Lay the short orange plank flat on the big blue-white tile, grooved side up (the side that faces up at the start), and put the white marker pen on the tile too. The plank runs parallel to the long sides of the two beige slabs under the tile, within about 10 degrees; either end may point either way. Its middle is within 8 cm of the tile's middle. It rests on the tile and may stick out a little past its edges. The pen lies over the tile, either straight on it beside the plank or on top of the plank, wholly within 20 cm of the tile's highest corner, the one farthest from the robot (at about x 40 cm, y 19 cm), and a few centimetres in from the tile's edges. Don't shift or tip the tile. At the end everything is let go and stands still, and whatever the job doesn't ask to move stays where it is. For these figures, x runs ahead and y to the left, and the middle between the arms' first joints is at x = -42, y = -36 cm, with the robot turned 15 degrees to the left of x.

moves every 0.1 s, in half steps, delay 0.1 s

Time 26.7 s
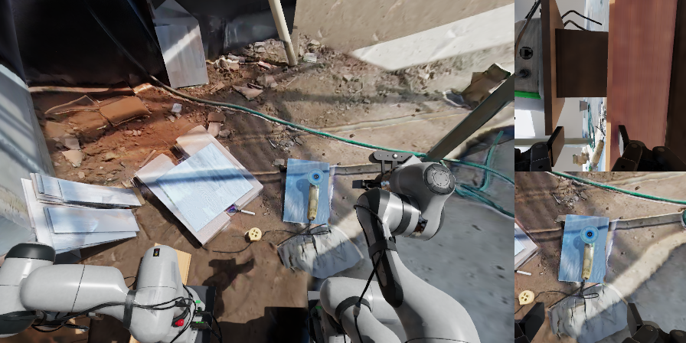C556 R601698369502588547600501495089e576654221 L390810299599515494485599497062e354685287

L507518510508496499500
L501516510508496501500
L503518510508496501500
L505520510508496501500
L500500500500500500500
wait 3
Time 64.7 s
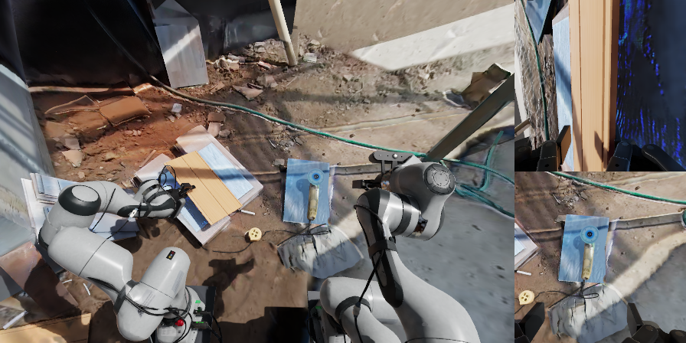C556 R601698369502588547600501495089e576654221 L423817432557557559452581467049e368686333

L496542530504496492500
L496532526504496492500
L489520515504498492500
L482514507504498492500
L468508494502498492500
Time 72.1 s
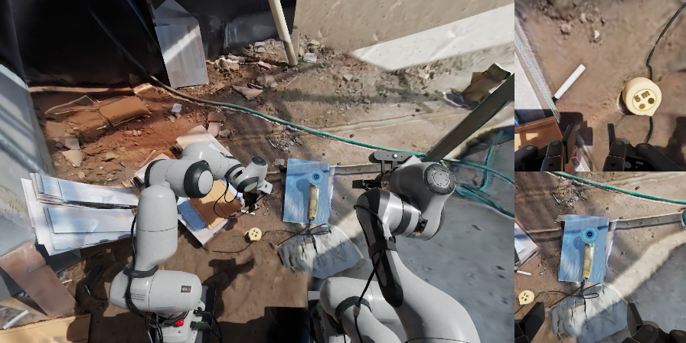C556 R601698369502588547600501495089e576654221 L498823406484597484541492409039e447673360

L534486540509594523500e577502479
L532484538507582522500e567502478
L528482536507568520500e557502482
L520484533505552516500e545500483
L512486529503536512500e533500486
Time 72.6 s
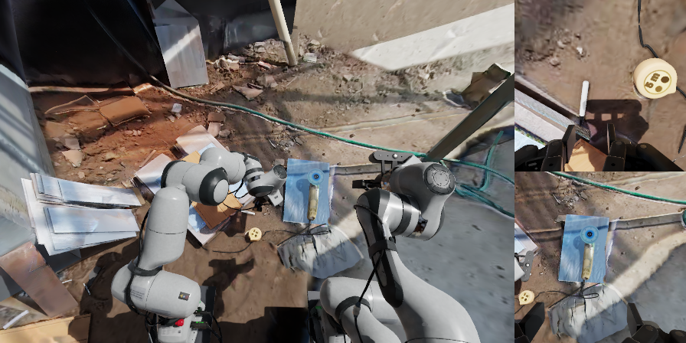C556 R601698369502588547600501495089e576654221 L505822410470595503489499401039e458673357

L502488524501522510500e523500489
L497488522501514508500
L495488520502510506500
L497488518502508506500
L499488516500508506500
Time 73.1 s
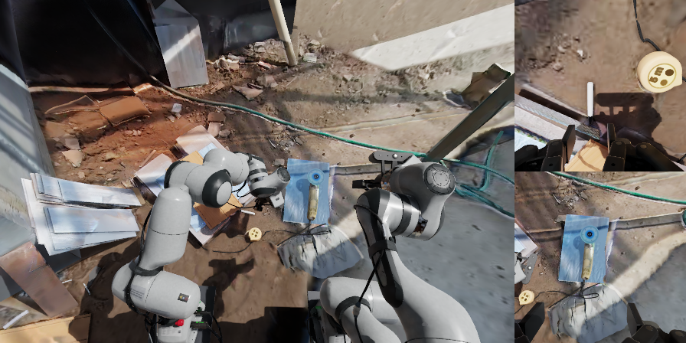C556 R601698369502588547600501495089e576654221 L506821411468595507479500402039e460673356

L499488514500508506500
L499488514500508506500
L499490514500506506500
L499490514502506506500
L499490514502506506500
L499488514502506506500
L499488514502506506500
L499488514502506506500
L499488514502506506500
L499488514502506506500
L501488512500506504500
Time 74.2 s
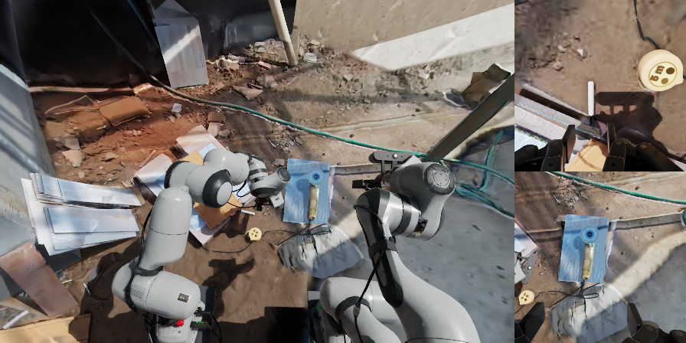C556 R601698369502588547600501495089e576654221 L506821412468594507478500402039e460674356

L501490508
L500494502
L498496500
L496496498
L498496498
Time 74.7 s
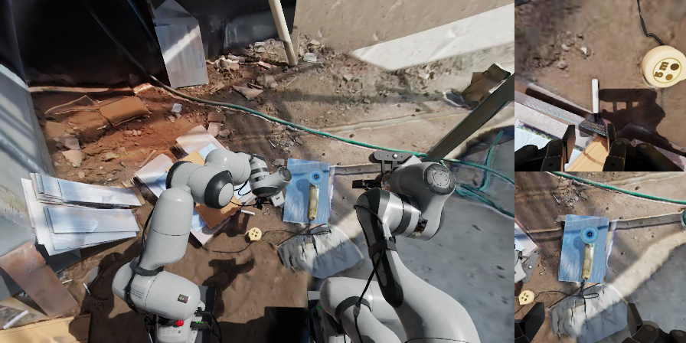C556 R601698369502588547600501495089e576654221 L506820413466594509476500403039e462674356

L498496498
L500496498
L500496498
L500496496
L498496496
L496514498
L494532500
L492560501
L494584504
L498602508500502498500
L499610512
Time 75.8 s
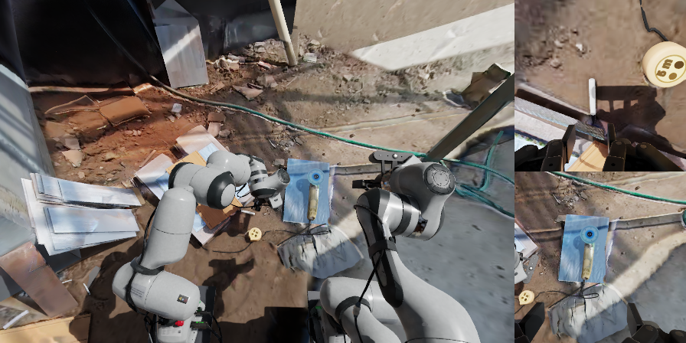C556 R601698369502588547600501495089e576654221 L504827413465593508476499403039e463678357

L499610514
L501608516
L501590516
L501576516504498496500
L501556514504498496500
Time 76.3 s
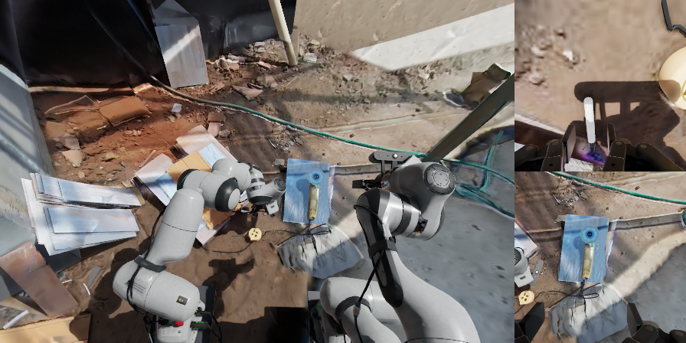C556 R601698369502588547600501495089e576654221 L501846414464593507474497404039e465692361

L501544512504498496500
L501532510504498494500
L501526510504498494500
L501520508504496494500
L504516506504496496500
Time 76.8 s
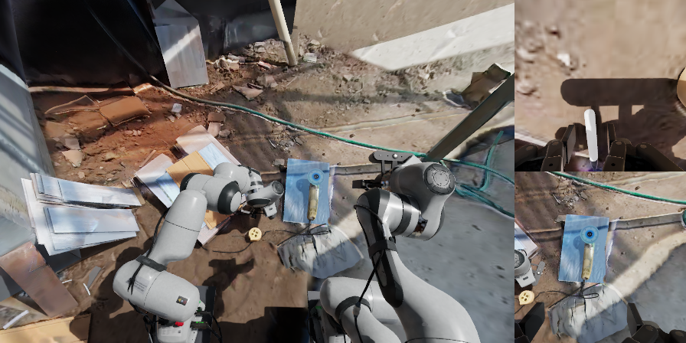C556 R601698369502588547600501495089e576654221 L500853415465593508473498404039e466699362

L506512504502496496500
L508510502502496496500
L508510502
L506510500
L506510500502498496462
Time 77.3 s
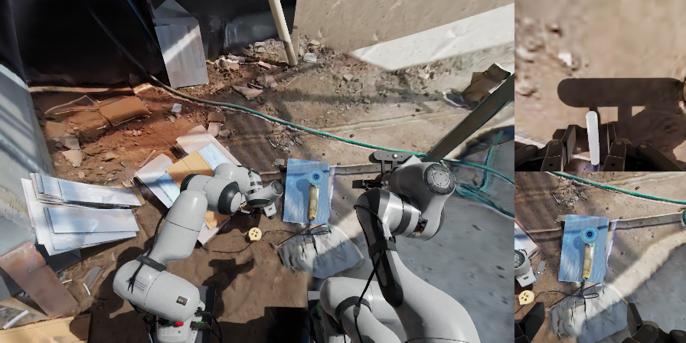C556 R601698369502588547600501495089e576654221 L500855416465593508473498404039e466700362

L506510498502498496462
L506508498502498496462
L504510494502498496478
L504510494502496496490
L504510494502496496490
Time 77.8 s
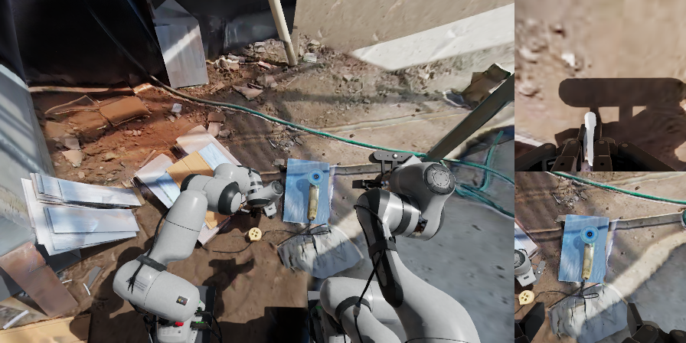C556 R601698369502588547600501495089e576654221 L500854417465593508473498404011e466701362

L512504493502496496490
L521498489
L535494486
L549488483
L565482480
L574476477
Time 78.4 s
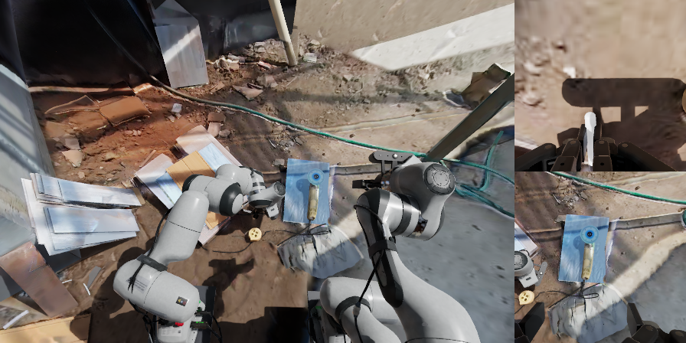C556 R601698369502588547600501495089e576654221 L504854416466593510472499404011e468700361

L576464475500494498490
L574454475498492498490
L554422477496492500490
L533392482496490500490
L515366485496492500490
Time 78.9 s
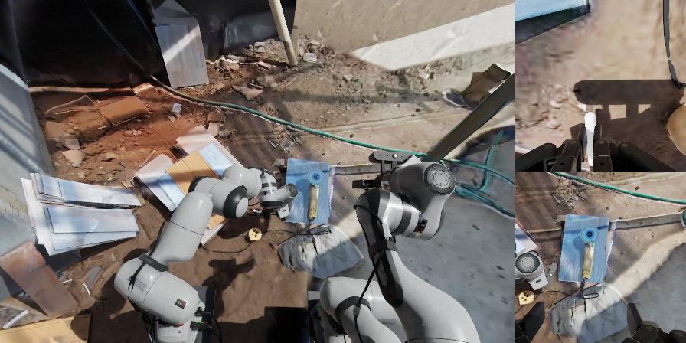C556 R601698369502588547600501495089e576654221 L518848413466593511471501404011e472698358

L501350484496492498490
L490356473494494498490
L484368467492496498490
L480410465490496497490
L480448465490496497490
